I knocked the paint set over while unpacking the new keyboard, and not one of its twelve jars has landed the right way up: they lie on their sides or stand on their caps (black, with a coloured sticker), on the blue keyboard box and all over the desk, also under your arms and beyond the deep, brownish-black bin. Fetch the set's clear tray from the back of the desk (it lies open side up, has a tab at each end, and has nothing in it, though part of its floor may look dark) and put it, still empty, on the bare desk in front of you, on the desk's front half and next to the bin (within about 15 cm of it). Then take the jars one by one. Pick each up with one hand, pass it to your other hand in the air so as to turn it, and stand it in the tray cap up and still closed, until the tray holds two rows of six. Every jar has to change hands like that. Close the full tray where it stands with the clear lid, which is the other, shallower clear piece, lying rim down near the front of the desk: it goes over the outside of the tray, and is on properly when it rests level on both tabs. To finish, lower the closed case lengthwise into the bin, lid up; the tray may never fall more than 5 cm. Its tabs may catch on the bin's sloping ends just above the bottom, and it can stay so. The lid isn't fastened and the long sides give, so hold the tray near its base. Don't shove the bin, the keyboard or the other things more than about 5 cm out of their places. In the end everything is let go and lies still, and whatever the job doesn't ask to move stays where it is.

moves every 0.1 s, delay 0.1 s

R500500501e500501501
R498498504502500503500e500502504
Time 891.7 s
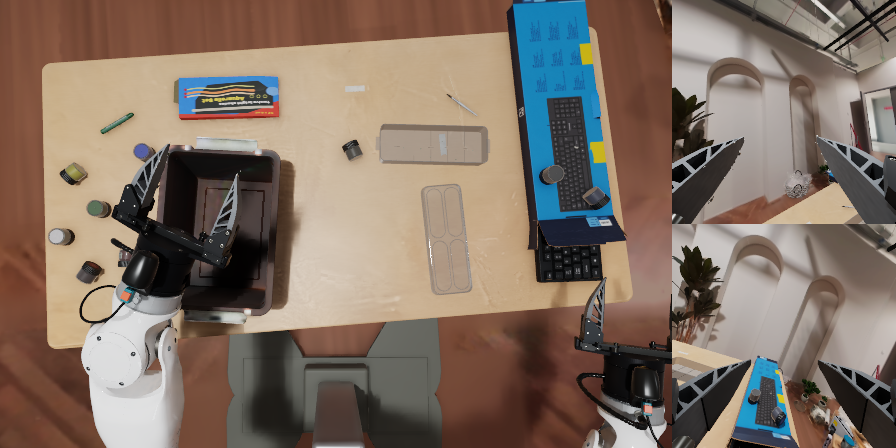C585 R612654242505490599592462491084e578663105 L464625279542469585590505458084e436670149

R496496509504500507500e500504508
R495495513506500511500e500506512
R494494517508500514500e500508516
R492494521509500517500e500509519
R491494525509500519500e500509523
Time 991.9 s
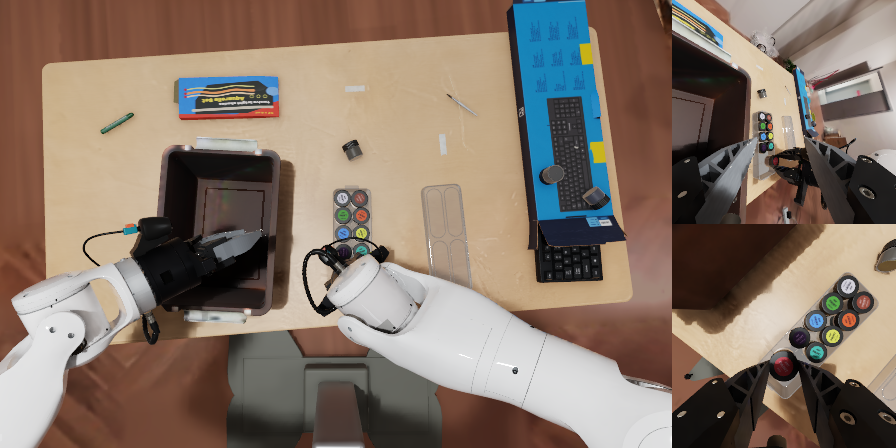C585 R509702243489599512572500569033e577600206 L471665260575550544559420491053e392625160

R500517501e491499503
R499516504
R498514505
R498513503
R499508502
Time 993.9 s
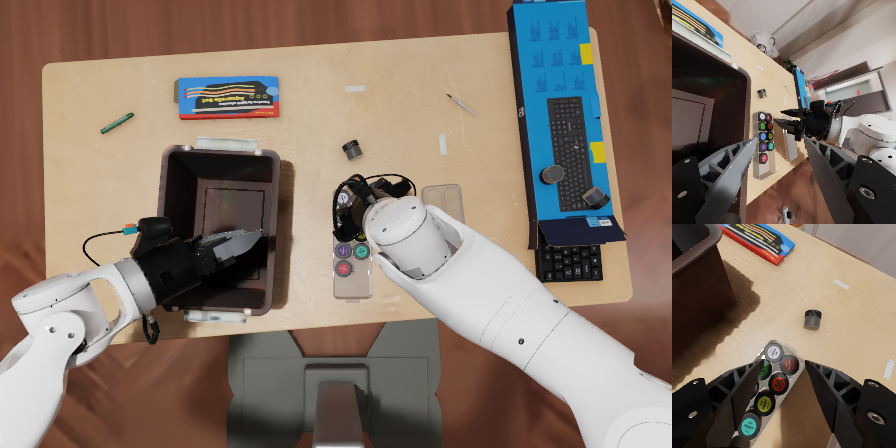C585 R514699282476588540581495559053e575601207 L471665260575550544559420491053e392625160

R508514545513507508500
R505515530514507509500
R502514512510505507500
R503511502506504503500
R499504499503501502500
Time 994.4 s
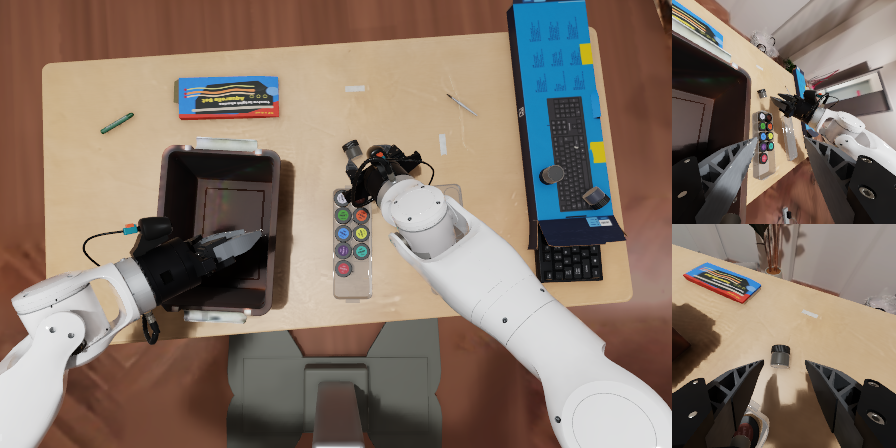C585 R517704300471573562588495548053e573612207 L471665260575550544559420491053e392625160

R499503497
hold
hold
hold
R498506501
R497511503
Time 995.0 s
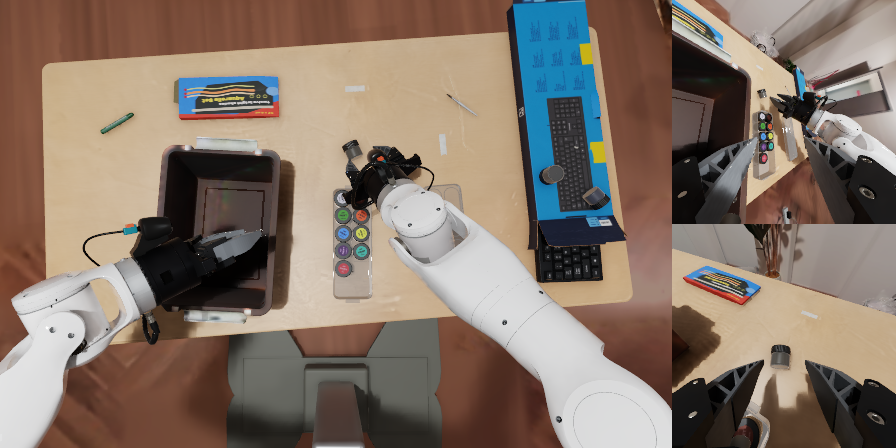C585 R517705300470572563588495547053e572615207 L471665260575550544559420491053e392625160

R494520506
R492527509500501500500
R493526507
R496520506
R499512506
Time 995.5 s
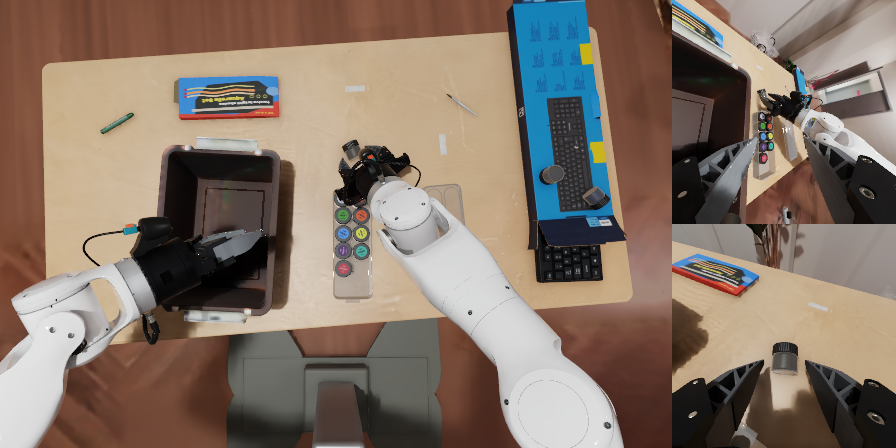C585 R514716304470572563588496547053e564623206 L471665260575550544559420491053e392625160

R499508503
R500503501500500500460
R500502499500500500460
R500501500500500500461
R500501500500500500468
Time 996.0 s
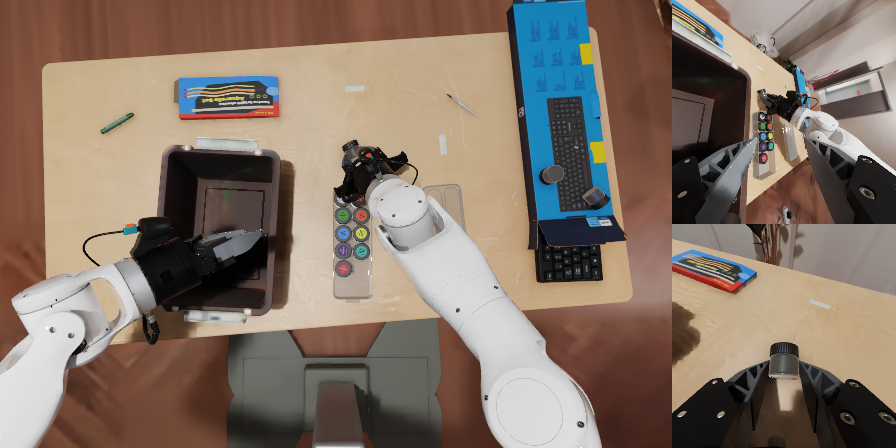C585 R513718305470572563588496547033e561625206 L471665260575550544559420491053e392625160

R500501499499500500468
R499501499499499500468
R499500499
R500499499
R500495499
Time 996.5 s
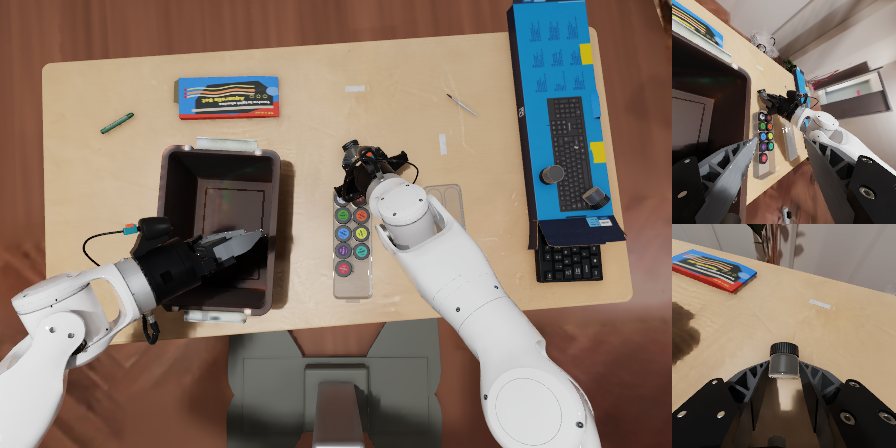C585 R513718305470572563588496547033e561625206 L471665260575550544559420491053e392625160

R501491500
R500479500503497503490
R498471497505494506490 Le498494501
R495467490508489511490 Le498494501
R489467482511485516490
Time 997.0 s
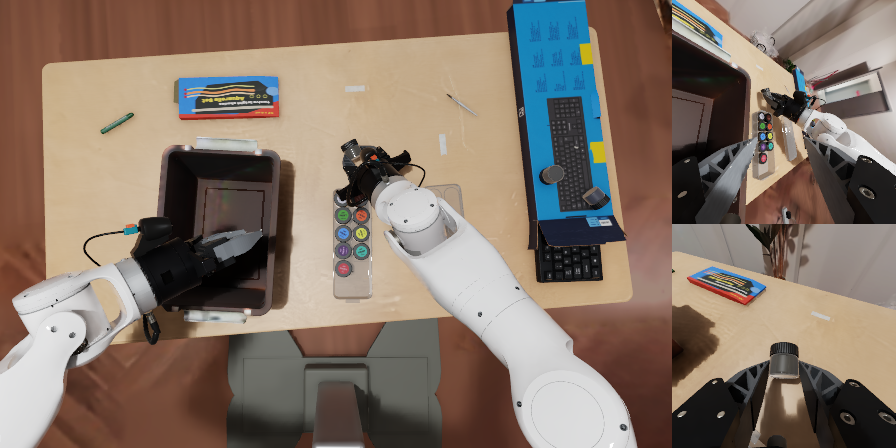C585 R512709303460566564585499553033e569620206 L471665260575550544559420491053e391624160

R489471473511484516490 L496496498
R486472468511484515490 L491493495
R483472467511484515490 L498493505496500503500
R483473466511484515490 L508496516493499506500
R484475467510484515490 L527496532494500507500
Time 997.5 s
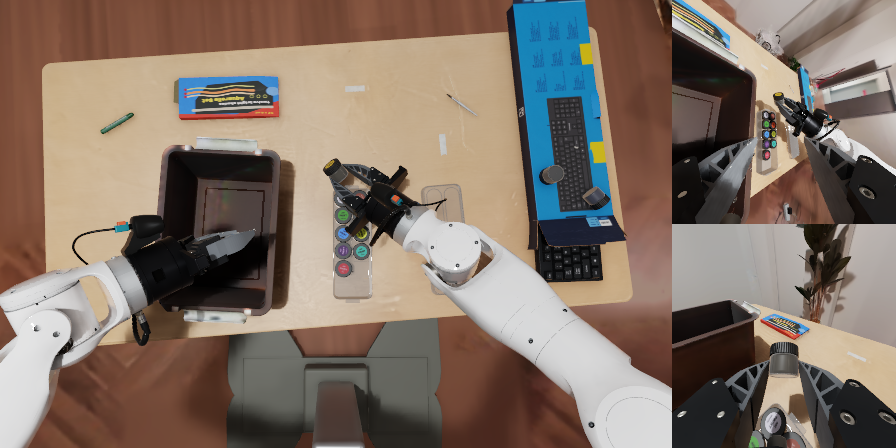C585 R503693288426535558564506577033e585618202 L469664261572555542563422496053e393624163

R485474469510484516490 L537500541493500508500
R489477477510487514490 L542503536493501507500
R494482484509489511490 L537507529493501507500
R496487491506493507490 L524507515494500506500
R497492496503496505490 L514505504496500505500
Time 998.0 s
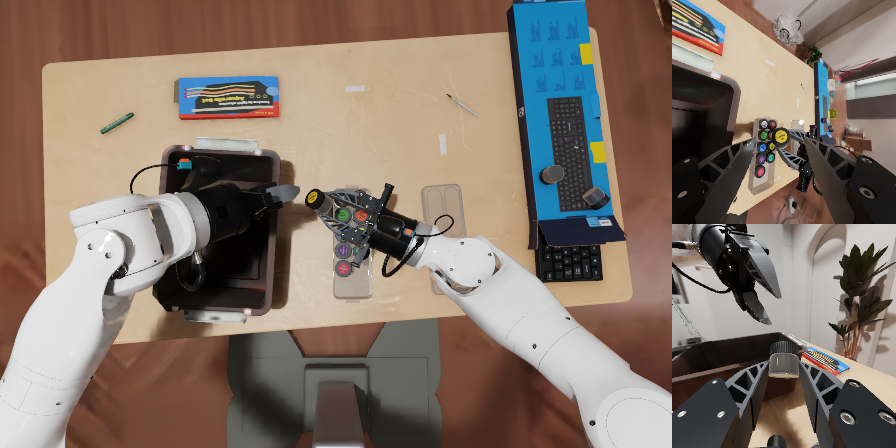C585 R496681274409506540540504591033e588623199 L486667276563570533573432506053e408628185

R498495498502498503490 L504503501498500503500
R501499501 L503500500e500492503
Le498493502
L498499501
hold
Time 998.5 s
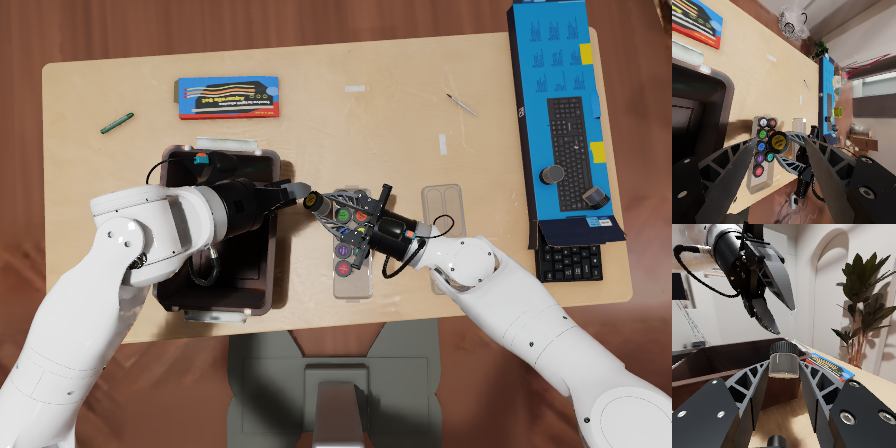C585 R495680273408501538538504592033e587625199 L488668276561573531575434508053e411627188

hold
hold
hold
hold
hold
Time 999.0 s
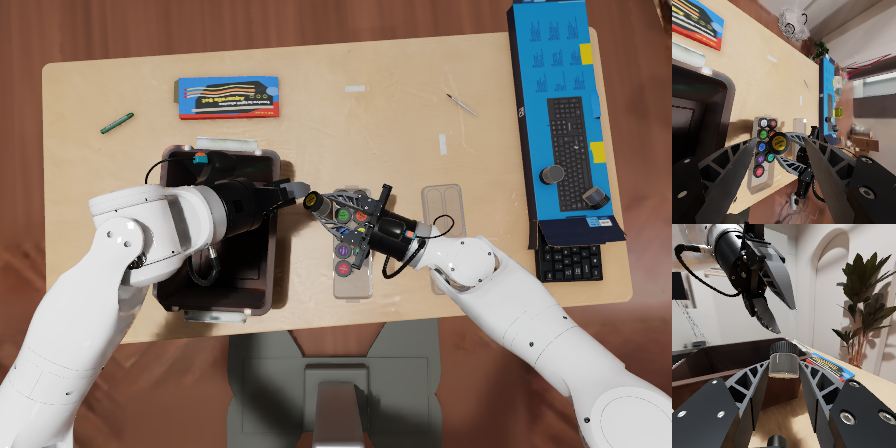C585 R495680273408501538538503592033e587625199 L488668276561573531575435508053e411626188

hold
L505506498
L509512496500500501500
L515520493
L519522491
L514517492
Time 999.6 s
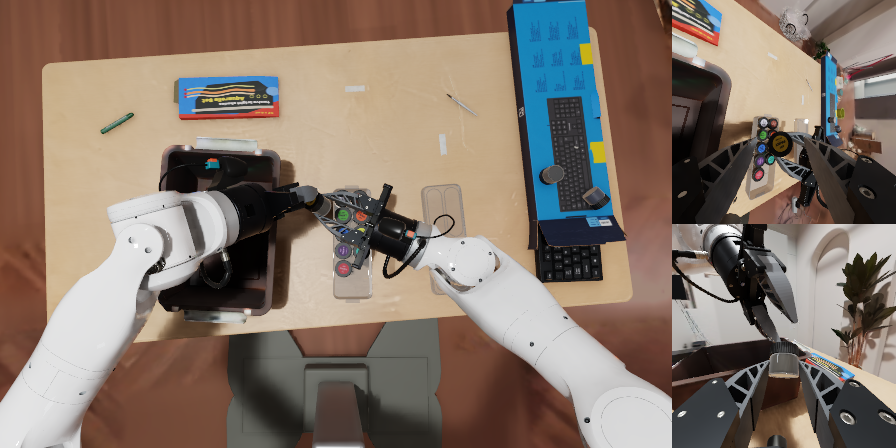C585 R495680273408501538538503592033e587625199 L491673275560574532576435508053e411628188

L509510495
L504504498500500501460
L503503498500500501460
L502502499500501500461
L501502499500501500467
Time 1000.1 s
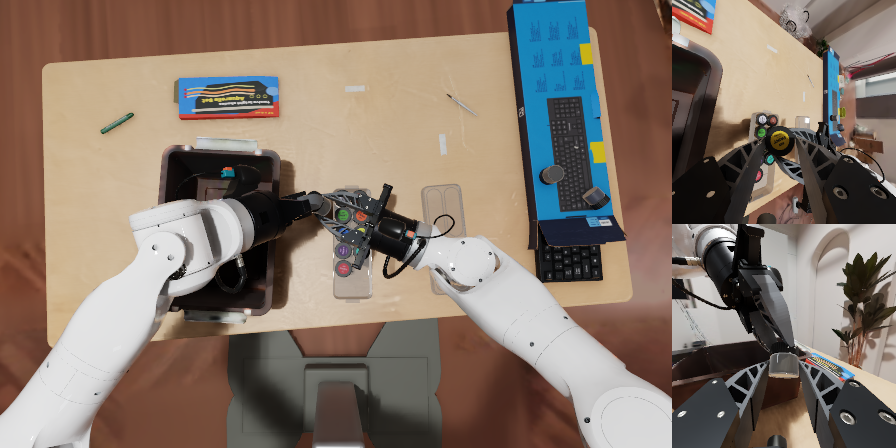C585 R495680273407501538538503592033e587625199 L494676274560574531576436508034e412630188

L500502499500500500467
L500502499500500500467
L500502499
hold
R499499501500500500522 L497498499
R499499501500500500522 L494493499500501501490
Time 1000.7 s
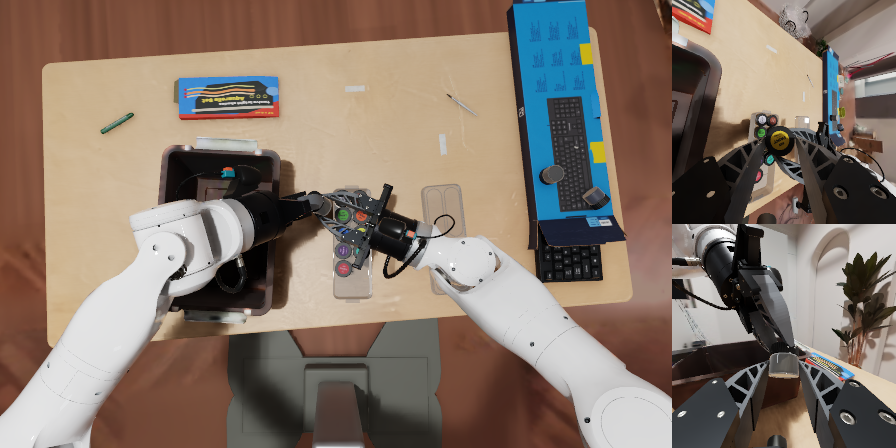C585 R495680273407502538538503592034e587625198 L494676274560574531576435507034e412630188

R507499499500500500517 L498497494505506505490
R515501496 L505500490510511509490
R533503497497505498500 L517511477511515511490
R547504501494510497500e535490481 L522519469512516512490
R560503510492518495500e541485475 L525529462511516512490
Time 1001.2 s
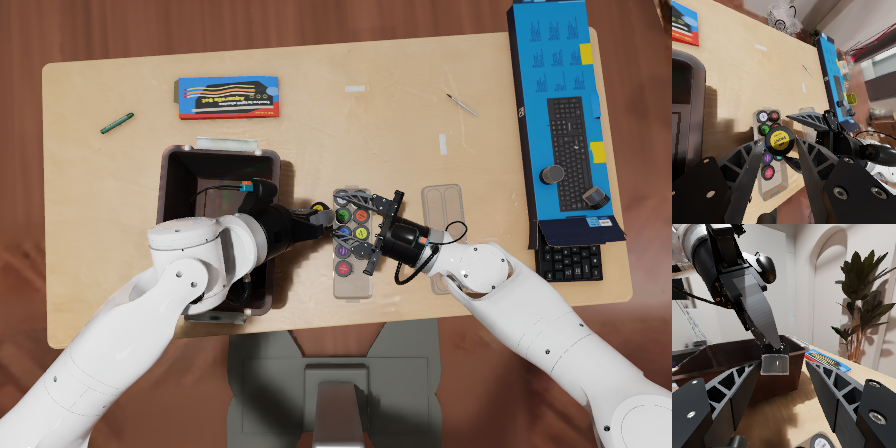C585 R502681270408505539539506592054e593622195 L498677268555576533583447484034e411630187

R568498520491525495500 L524537459510516513490
R567495516491522496500 L529537456509517512490e505508499
R562506505489518496500 L532527464511516511490e509507503
R565507508490518495500 L527525471512517512490
R565506509491517495500 L523523475513518512490
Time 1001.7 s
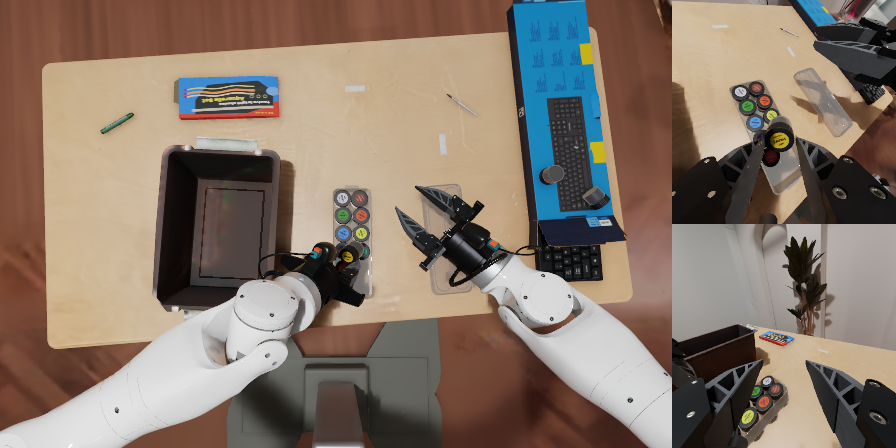C585 R537683276430522568572516568054e611614182 L511694250546581536583475451033e413635186

R566507510491517496500 L514517484511516511490
R567508510491517496500 L508512491509514509490
R566508510490517495500 L503505499508509506490
R567507511490518495500 L502502500505506504490
R565507512491519495500 L502499500502503502490e501492506
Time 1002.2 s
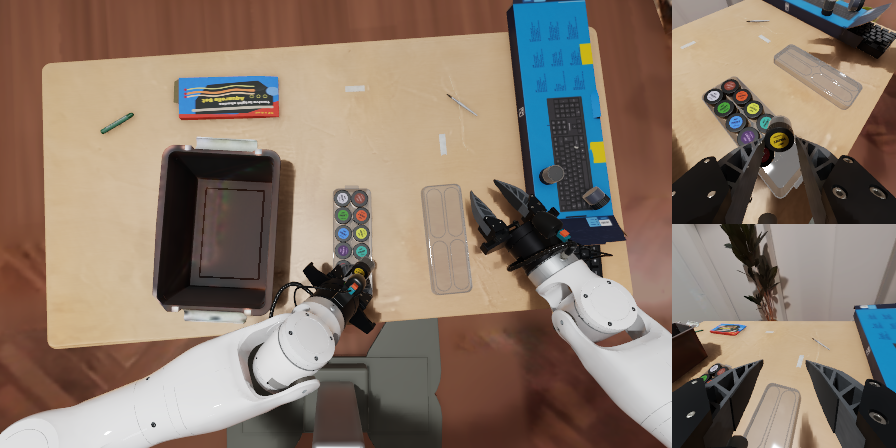C585 R571686282457540581590519538054e618609172 L515702244541582540571499430033e417636188

R564509511490520495500 L502497501e501491506
R558509510489521495500 L501496503
R555508510488522494500 L502497503
R540508508488523494500 L502497502
R529507507488524493500 L501497502
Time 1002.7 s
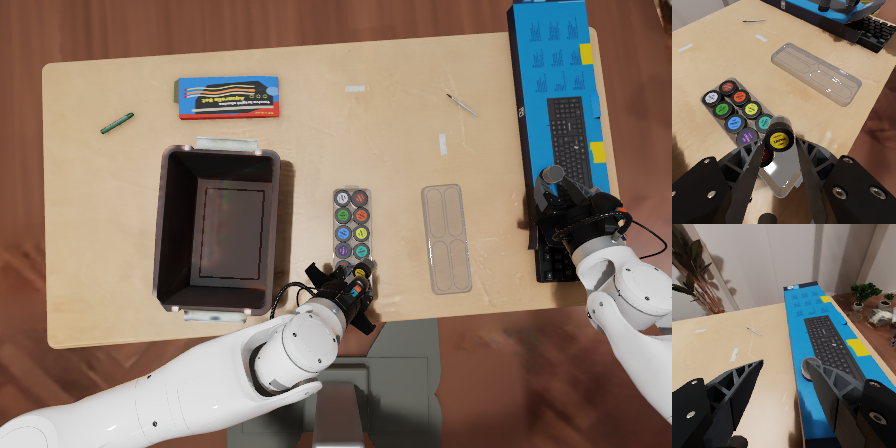C585 R606692287501562579599512490054e618607173 L515702243540582540570500428033e417633190

R512508503488520494500 L501498502
R504506503490518495500
R500504502493512497500 Le499494503
R498504501496507498500 Le499493504
R501504498498504499500
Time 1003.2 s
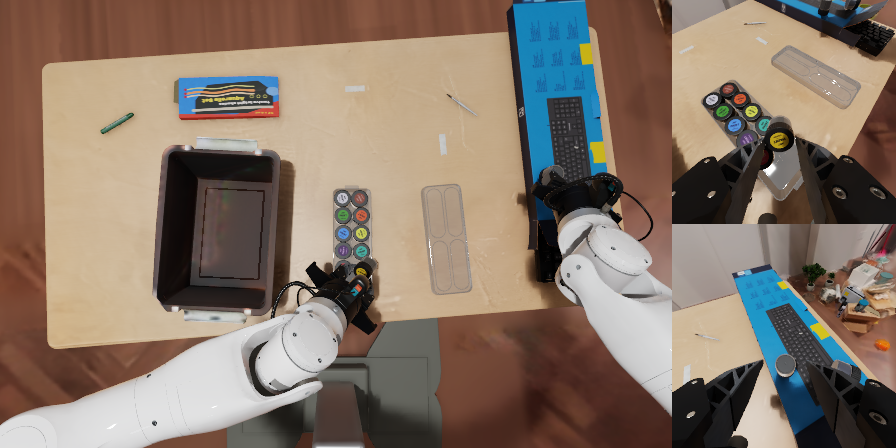C585 R609694288526572564592501462054e612606181 L516701244541582540570500429033e417633190

R498503499
R500502499
R500502498
R500502499
R501502499
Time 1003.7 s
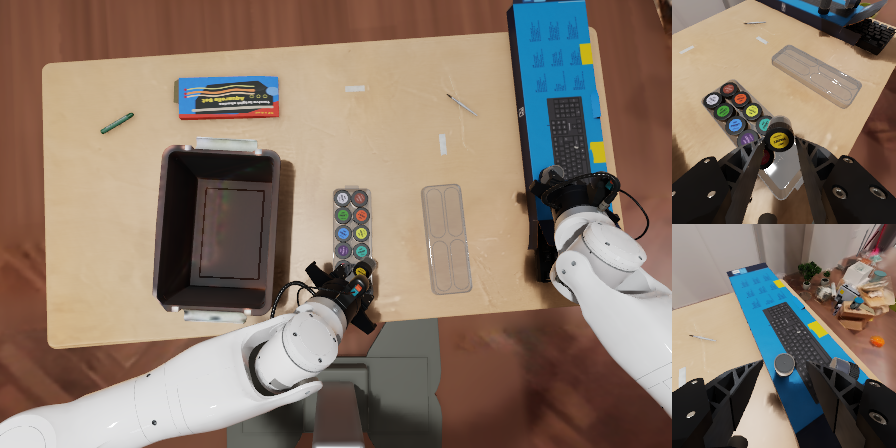C585 R609695288528572563592500460054e611607182 L516701244541582540570500429033e417632191

R501502499
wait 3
L500500499497498501490
L500500499495496502490
L500498501491492506490
L500498501485489509490
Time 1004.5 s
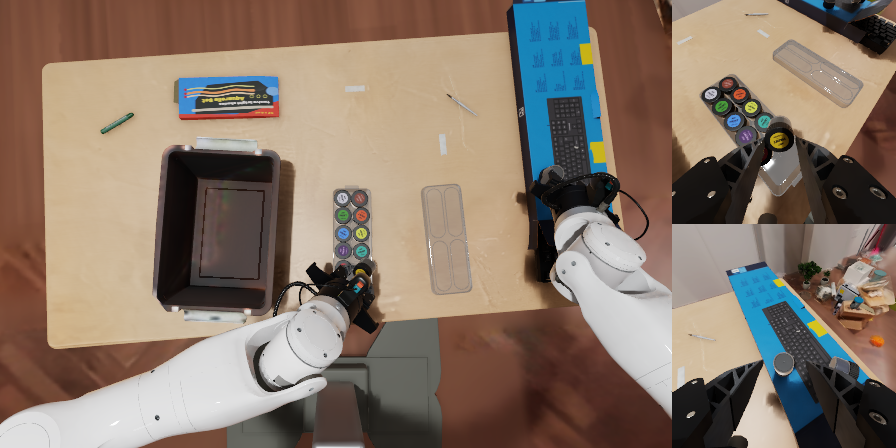C585 R609695287528573563592500460054e611607182 L515702243536586536574498432033e420631193

L504495503482487510490e535488525
L502495504480485512490e541480528
L501494505480485513490
L501495504480484513490
L501497504482486512490
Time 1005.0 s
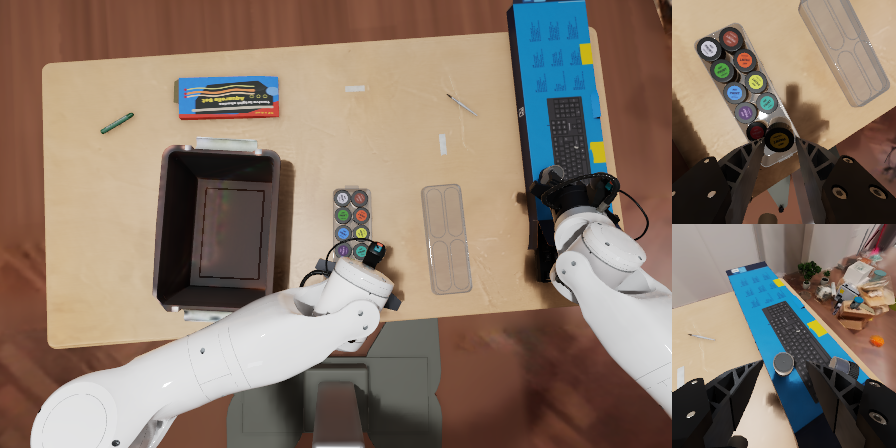C585 R609695287528573563592500460054e611607182 L515701241507600502591494460033e441625204

L501497505485488511490e545474514
L499498504490491508490e533476509
L496497508496495506490
L497500504498498503490
hold
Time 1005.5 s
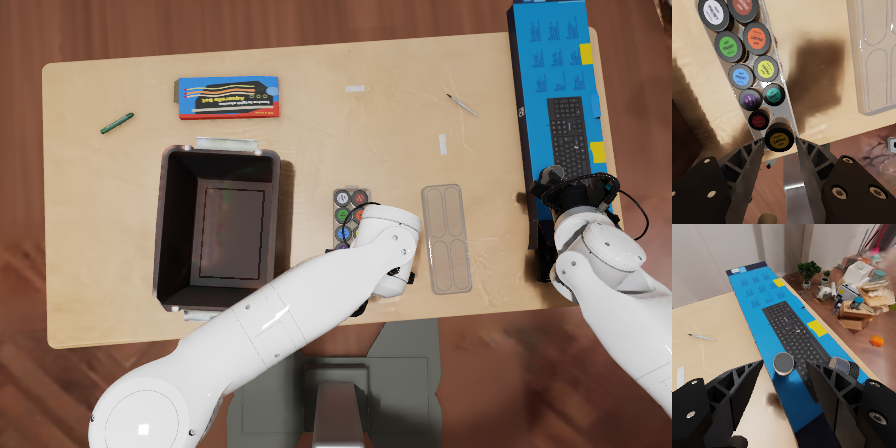C585 R609695287528573563592500460054e611607182 L516700242496599485596500473033e456618208

hold
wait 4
L500502500
L501503500
R500504502 L502509500
R501509503 L503514501
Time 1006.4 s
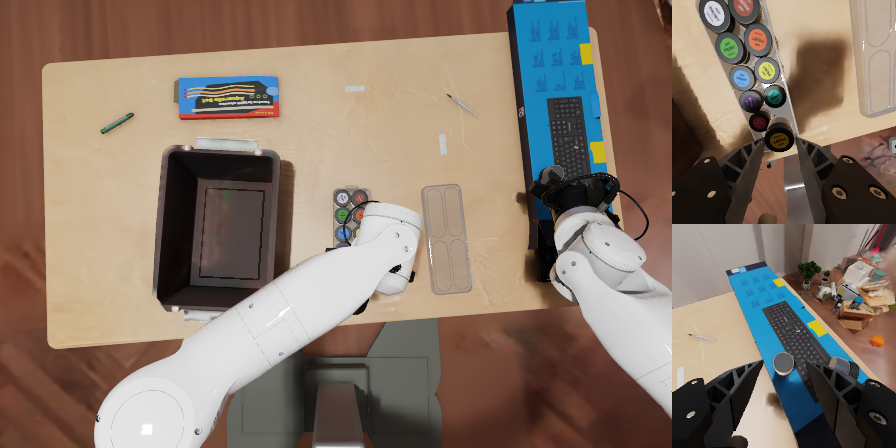C585 R609696288527573563592500460054e610608183 L516701243496599485596500473033e458618208

R502519506 L501518500e510504499
R504527509 L501519501e509505498
R504526507 L498516504
R504519506 L500514503
R503511504 L500509501
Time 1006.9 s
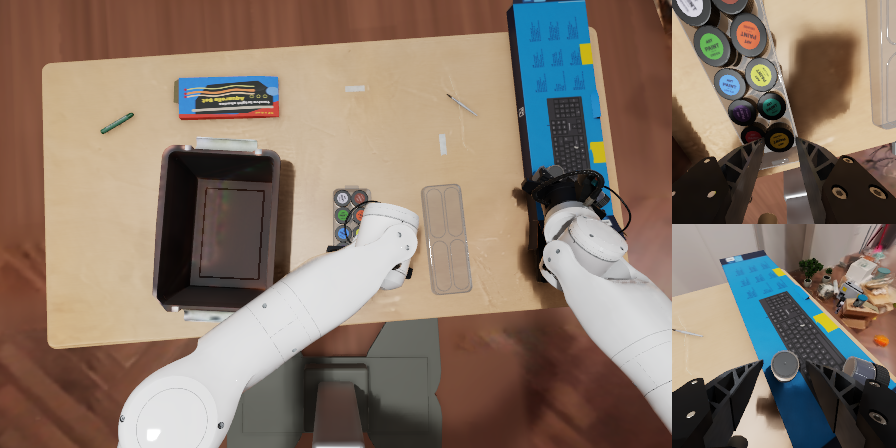C585 R610706291527573563592500460054e606612187 L516709244495599485596500473033e461621207

R501506502 L500506500
R501502501500500500460 L500503500
R500500501500500500460
R500499501500500500461
R499499501500500500467
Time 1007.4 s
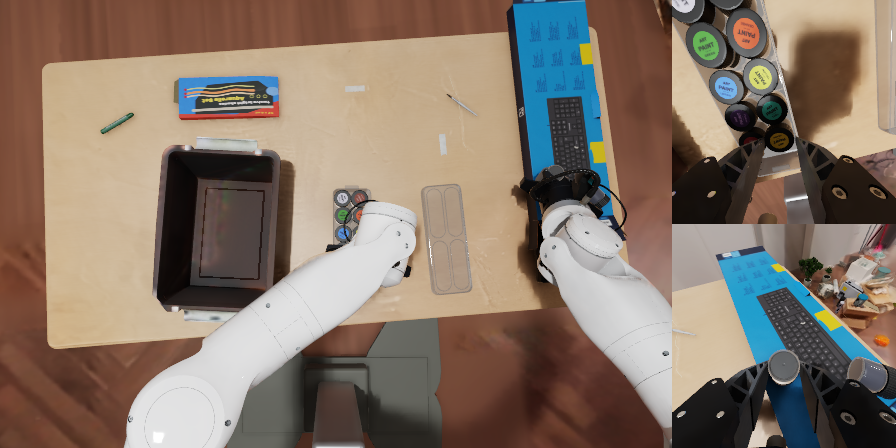C585 R611709292527573563592500460033e605614189 L516711244495599485596500473033e462622207

R500499500500500500468
R500499500500500500468
R500498500 L501499499499500500514
R500497500 L500496499499500500506
R501492500 L500490500
R500488500 L500484502
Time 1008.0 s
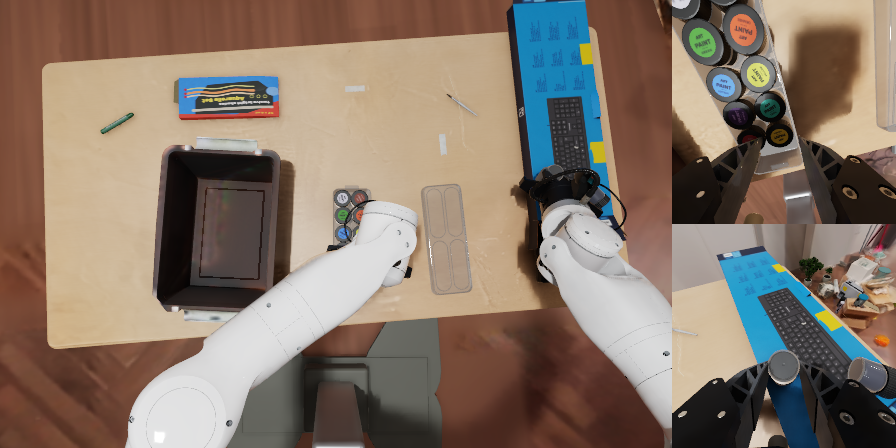C585 R611708292527573563592500460032e606613188 L516710244495599484596500473040e461621207

R494479498501498509490 L502476505503498494500
R487472495502496518490 L503470506505497488500
R483468491504495524490 L504468508507495481511
R474471488504493528490 L507468508509494476511
R469472483504494528490 L508467509509494474507
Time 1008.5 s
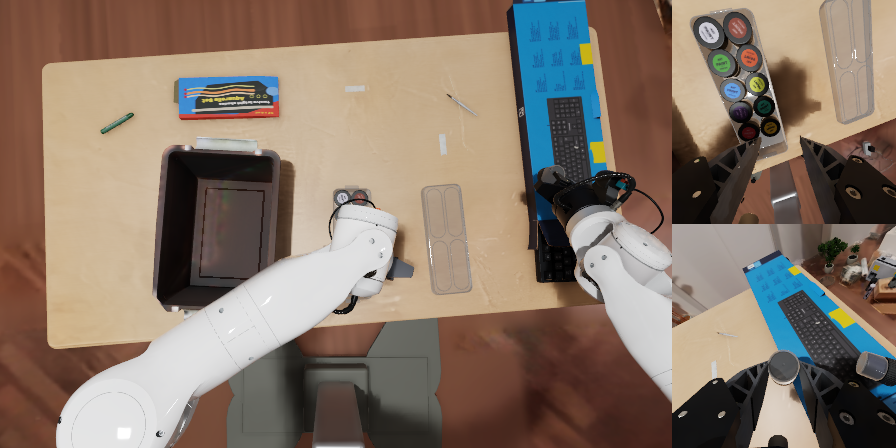C585 R603697288501575566591527468032e614608179 L520697246518598492596481477046e446618207

R464470481504494527490 L510466508509494474500
R459471479503493527490 L512465509509493474500
R459472478503494526490 L513465510509494474500
R458473477503494526490 L513467510509494475500
R457475475503493526490 L513469510508493475500
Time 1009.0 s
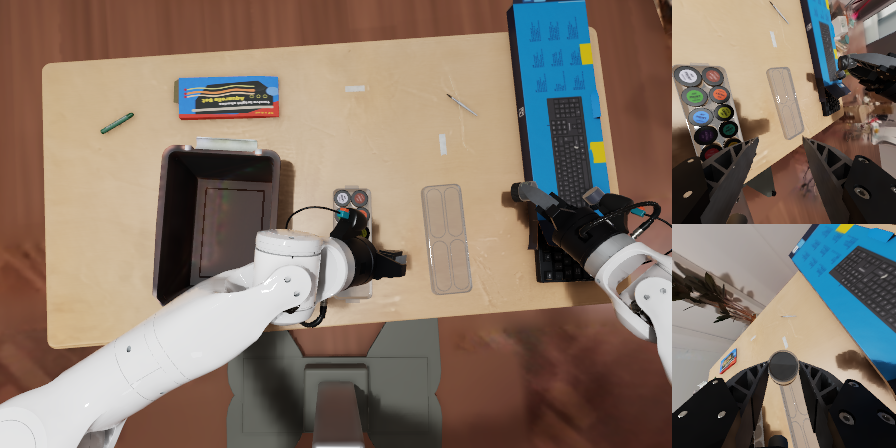C585 R580680277454557568565574482032e621607165 L528677253565574514575437480050e423623198

R459475476503494526490 L513472509508494475500
R460476476503494526490 L512475509508494475500e488527479
R463476478503493526490 L512480508508493474500e493530479
R466477479502493527490 L512484506508493474500
R472481483502494524490 L510491503508494476500
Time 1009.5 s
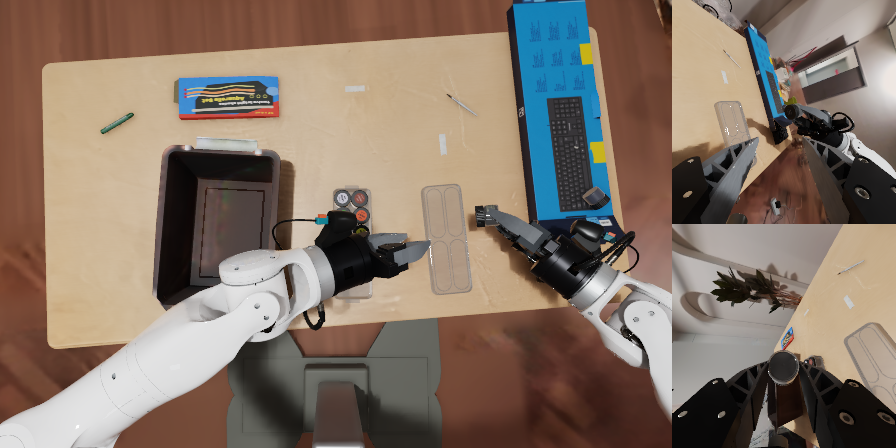C585 R559665265425520563522597494032e623609161 L536663258589531532540412474050e417635189

R477486486502494520490 L509494503508494475500
R485491491501496514490 L508499502506495478500
R491495495500498509490 L506503501505495482500
R497498498500499504490 L504502502504496488500
L503504500501498493500
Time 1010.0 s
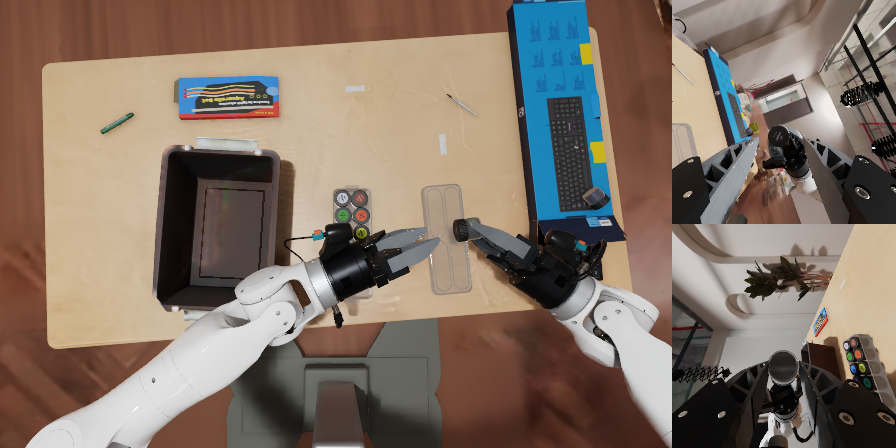C585 R552660261419501558499600497032e621612164 L540660259591493541509407465050e421646183

L501500501501499496500e506509496
Le503506496
hold
hold
hold
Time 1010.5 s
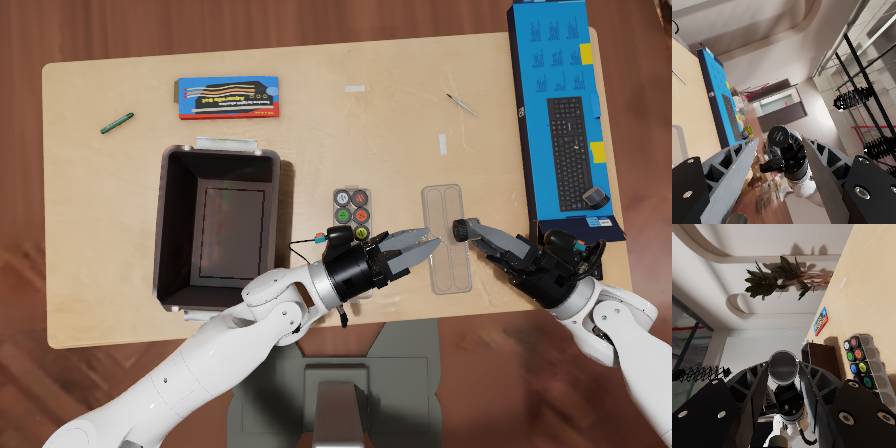C585 R552661261419501558499600497032e621612164 L540660259590490542506407464050e424649182

L507501502
L515502503
L523502503
L527502504
L520501503
L511500502
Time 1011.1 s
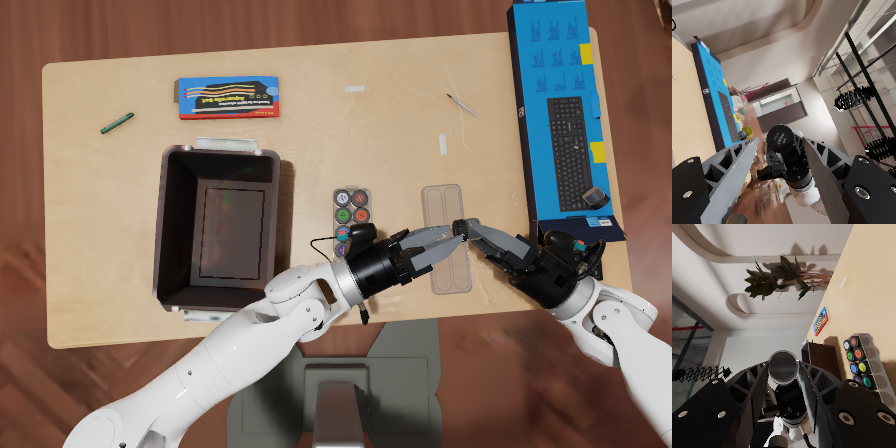C585 R552661261419501558499600497032e621612164 L550661260590489542506407464050e430651184

L503501503500499501460
L501500501500500500460
L500499501500500500465
L500500501500500500468
L500500501500500500468
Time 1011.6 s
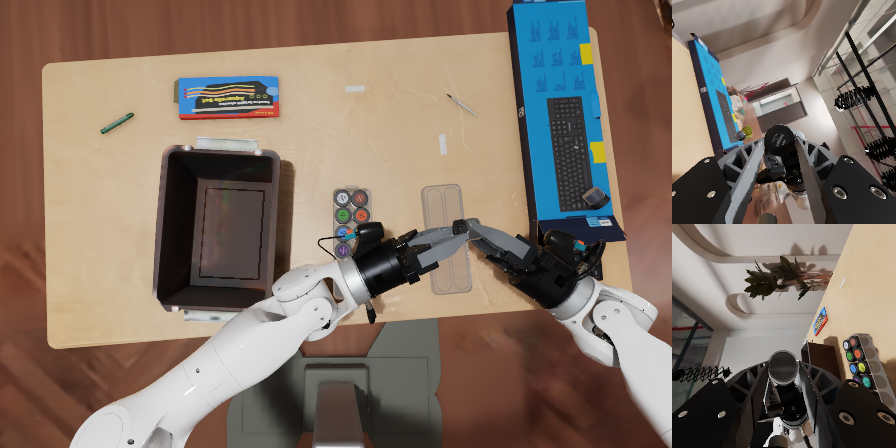C585 R552661261419501558499600497032e621612164 L552661260590489542506407464033e433651185

L499500501500500500468
hold
hold
R499499500500500500523
R499499500500500500523
R499500500500500500518
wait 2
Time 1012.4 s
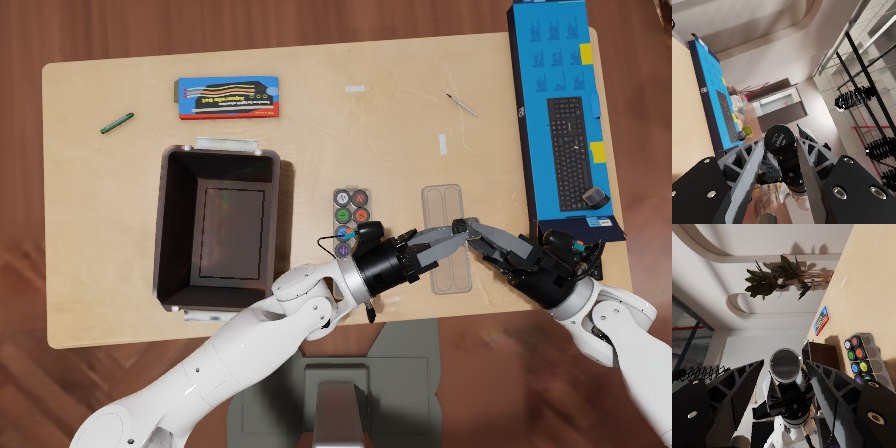C585 R551660261418501558499600497053e621612164 L552662260590489542506407464033e432651185

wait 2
R507500496
R513500492
R529504490498502496500 L494500498
R541508489496503492500 L487501497
R547511497493506486500 L480509493501502509490
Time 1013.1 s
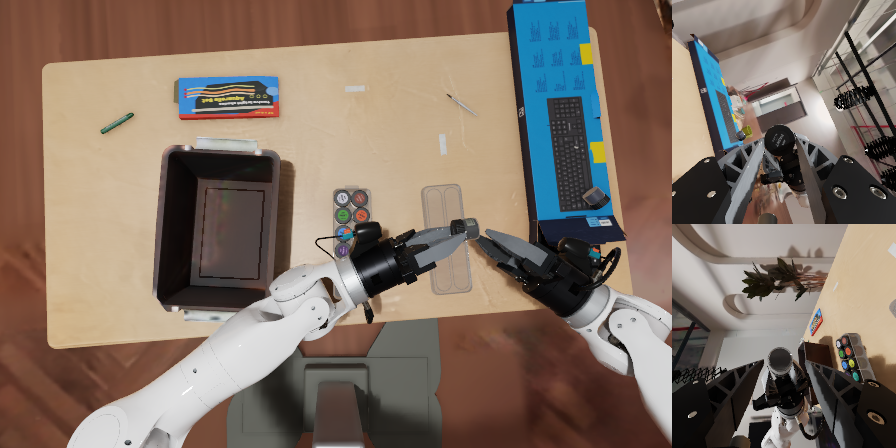C585 R562662257420507559505600494053e623610159 L549661260590489542505407464033e429649185

R546514505491508480500 L478515489502504517490
R546512510491508479500 L475518486504506523490e471483496
R547513513491508480500 L475522483504507526490e473481497
R550516517491508480500 L473524483504507526490
R552518519491508480500 L473527480504508526490
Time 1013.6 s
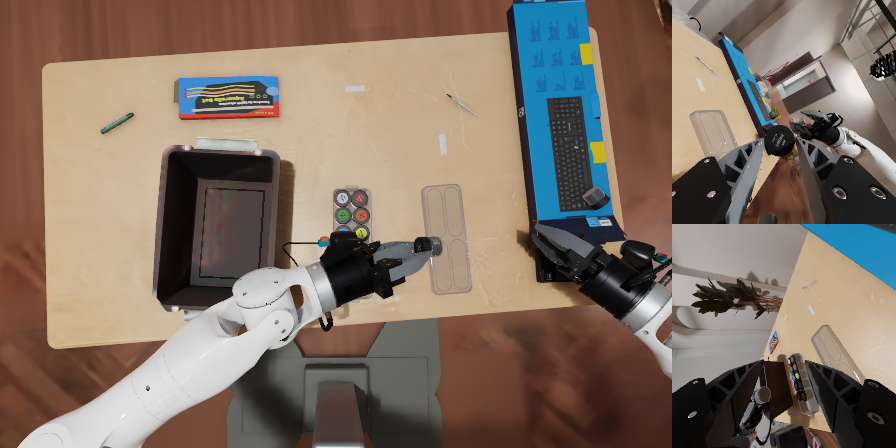C585 R585672261437545564537589474053e625606151 L538672253592522533535416458033e418643183

R551519522492508480500 L473530478504507526490
R549520522491508480500 L474531478504507526490
R548522522490508478500 L476531478504508527490
R546521522491508478500 L477530481504508527490
R540521520490508477500 L481526483504508526490
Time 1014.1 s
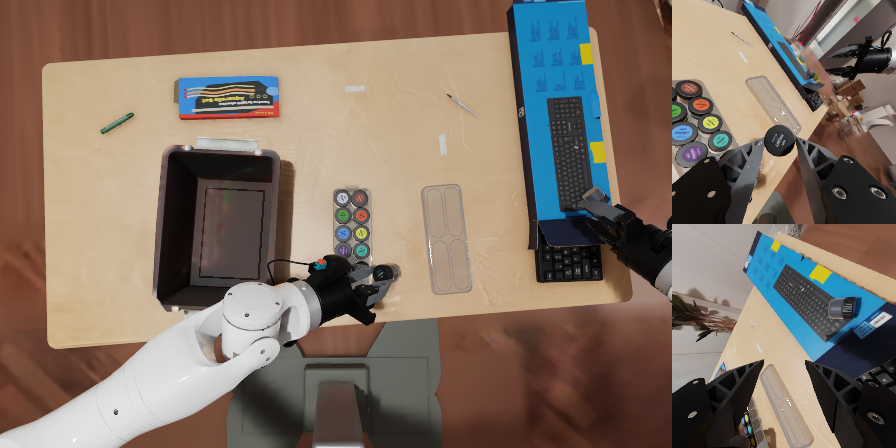C585 R612684271471575559562562451053e623606161 L523689242574563524564445446033e411634184

R536521517489508476500 L484524486504508526490e510498511
R525517514489508476500 L491518489504509526490e518499517
R520516509488509476500 L495515492504508526490
R509512506489507479500 L499509496504508523490
R504509503491506481500e481508525 L501507498503507520490
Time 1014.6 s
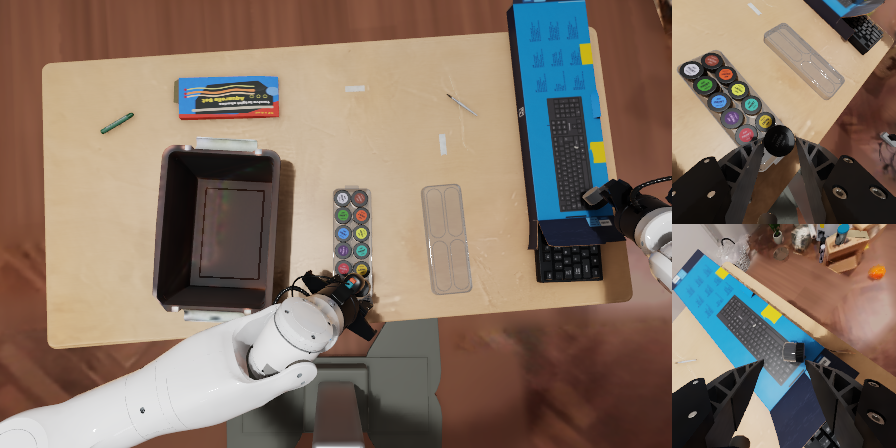C585 R628694277517589542570518431053e615606177 L515700236539590522573485433033e418631191

R501507500494504487500e486508516 L502504501503504513490e521482521
R497506500496503493500 L503502500502503508490e515478518
R501502500498502496500 L498500503501502505490
R499502500 L500500502
R501502499
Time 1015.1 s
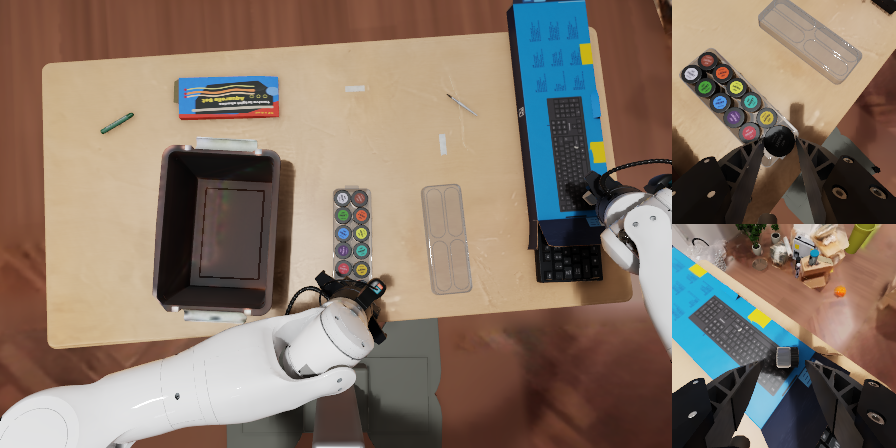C585 R629696278535588532567500426053e609608185 L515702236523595522570500429033e426625199

R501502499
hold
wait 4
L501501499
L502503499
R501505500 L502508499
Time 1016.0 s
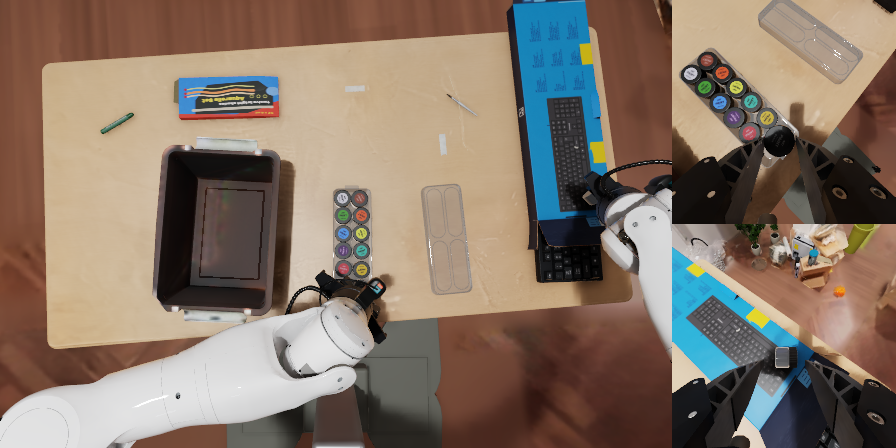C585 R629697278536588532567500426053e609608185 L515702236523595522570500428033e427625200

R502510501500499500500 L502511499499500501490e507491506
R505520502500498499500 L502515499e508490507
R508528504501498499500 L501515503
R507526502 L501514502
R507519501 L502512500
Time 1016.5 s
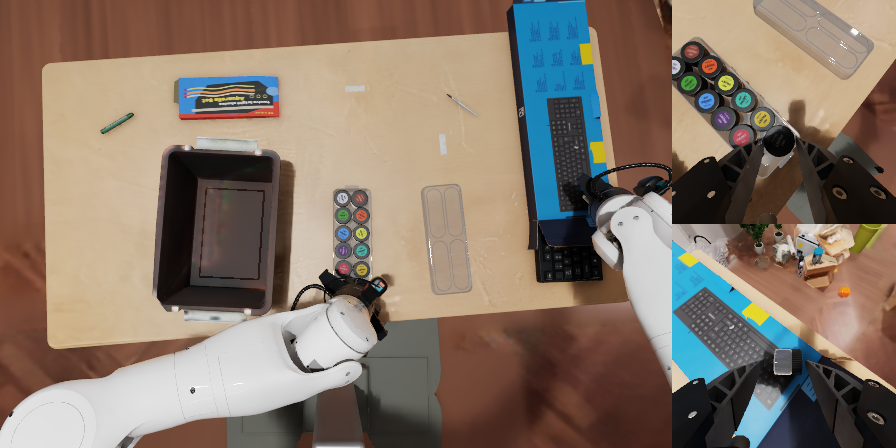C585 R631706279535587534569501428053e606612187 L516709236522595522570500428033e429624201

R504511502 L501508500e504495503
R502507501 L500505499e503492504
R501502501500499500460
R500500500500499500460
R502499500500500499461
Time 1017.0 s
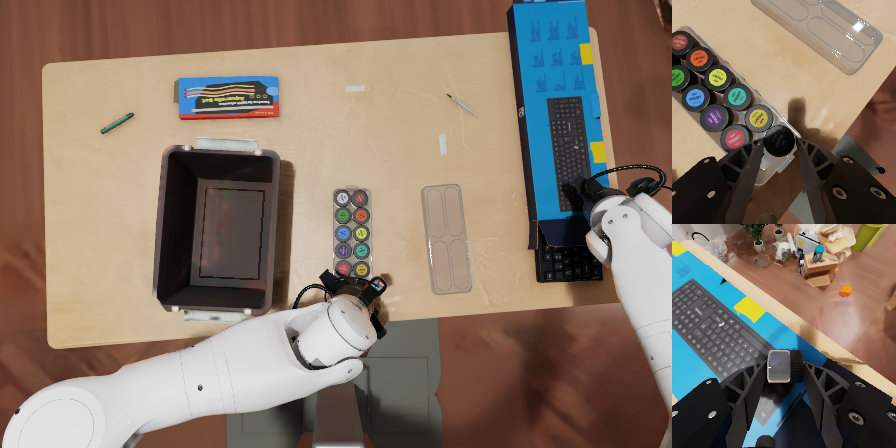C585 R631710280535587534569501428037e604615189 L516712236522595522570500428033e431623202

R502499500500500499466
R501499500500500500466
R501499500500500500466
R501498500 L500497500500499500514
R501497500 L500496500500499500506
R499492500 L501495501
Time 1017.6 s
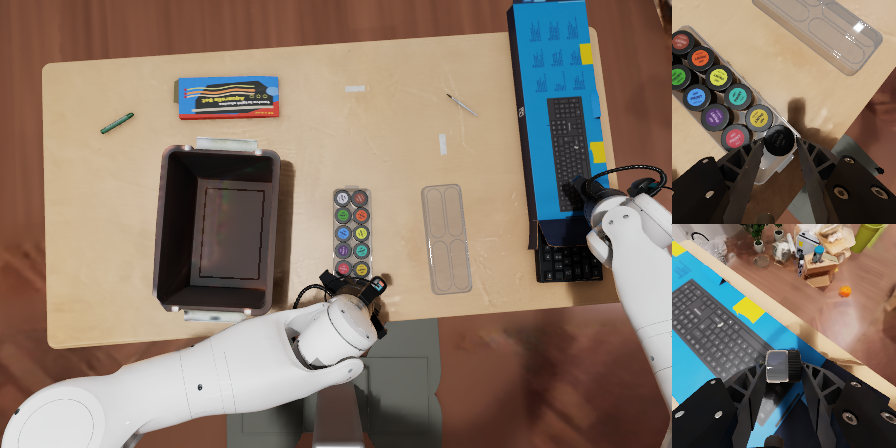C585 R632710280535587534569500428034e605615188 L516711236522595521570500429038e431623202

R498489500 L500496501
R495484499506494498490 L500493500e500489503
R491481497511488496490 L499491500e499486504
R486485492514482495490 L499487501501501500500
R483487493516479494490 L499485499
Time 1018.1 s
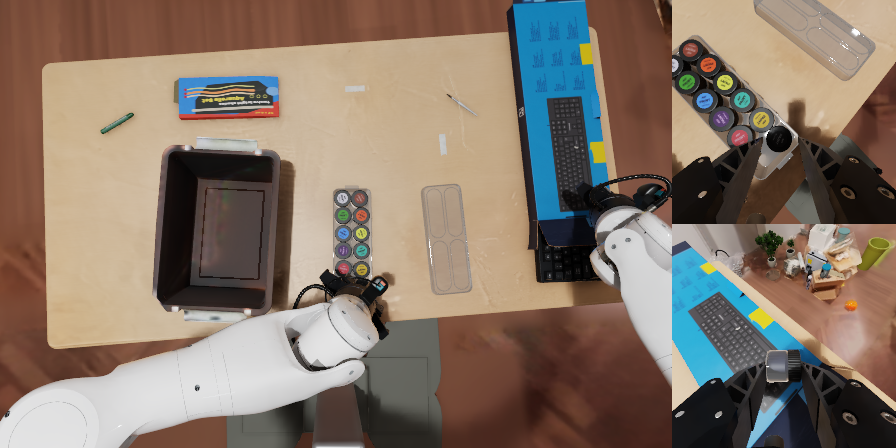C585 R629701279534578552580505441034e613610179 L517707236523595522570500429039e430619203

R481491490515478495490 L498483500501500496511
R480490490516477495490 L499482501502501492511
R479490488515477495490 L497483501502501491507
R478492486514477495490 L498483500502500490500
R475492486514476495490 L498482500502500489500
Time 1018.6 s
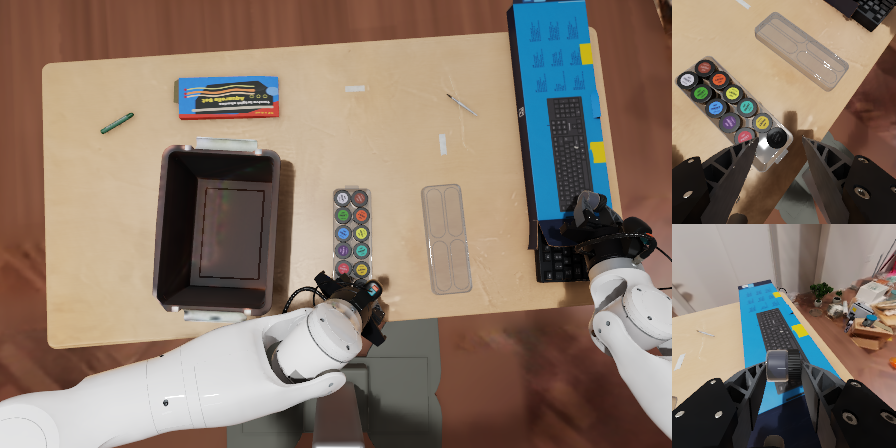C585 R620695276514557581597507478034e622608164 L517699236534591523569493428050e423616200

R475492485513476494490 L497482498501500488500
R474491485513476494490 L496482498501500489500
R473491484513476494490 L496482498502500489500
R473492484511475493490 L497480498502501489500
R472492484511475493490 L496481498501501489500
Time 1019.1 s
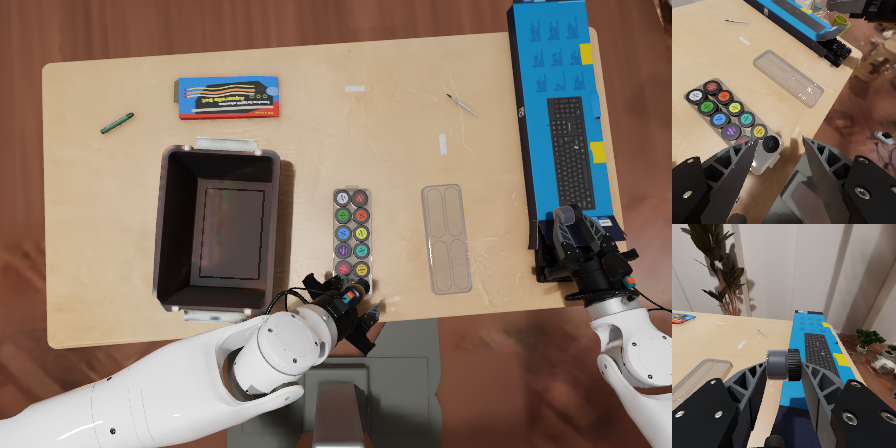C585 R602688269473533591595493531034e624609156 L517688235554580525564479426050e411615192

R472490485511476493490 L497480499502500489500
R470492484510475492490 L496480498502500489500
R469489486511475491490 L497480497501500489500
R469490486510475490490 L496480499501500489500
R468489486510475490490 L497480498502500489500
